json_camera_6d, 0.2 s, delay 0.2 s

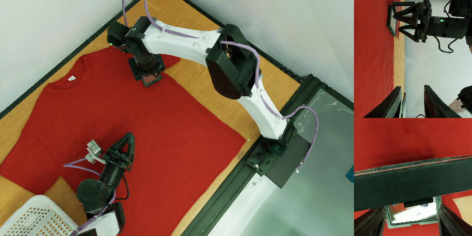R -98 -159 796, -2 15 99, 92 -38 8, 56. L -139 60 672, 37 -87 33, 0 -35 -94, 26. Camera 747, 0 -30 -95
{"right": {"position": [-0.098, -0.159, 0.796], "rotation": [-0.388, -0.912, 0.132, 0.921, -0.380, 0.082], "gripper": 0.056}, "left": {"position": [-0.139, 0.060, 0.672], "rotation": [-0.928, -0.350, 0.131, 0.001, -0.354, -0.935], "gripper": 0.026}}

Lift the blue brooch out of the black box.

{"right": {"position": [-0.100, -0.159, 0.797], "rotation": [-0.373, -0.914, 0.162, 0.927, -0.361, 0.099], "gripper": 0.055}, "left": {"position": [-0.139, 0.060, 0.672], "rotation": [-0.928, -0.350, 0.131, 0.001, -0.354, -0.935], "gripper": 0.026}}
